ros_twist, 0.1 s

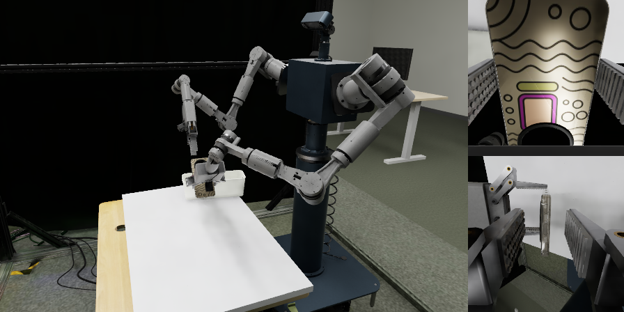R 465 -85 254, 6 64 -77, -6 -76 -64, 34. L 453 11 141, -6 -76 -64, 100 -7 -1, 77. Camera 741 1147 684, -32 -88 -34, -94 34 0

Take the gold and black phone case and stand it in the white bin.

right_twist: {linear: {x: 0.025, y: 0.039, z: -0.089}, angular: {x: -0.04, y: -0.01, z: -0.03}}
right_gripper: {position: 0.027}
left_twist: {linear: {x: 0.000, y: 0.000, z: 0.000}, angular: {x: 0.00, y: 0.00, z: 0.00}}
left_gripper: {position: 0.072}
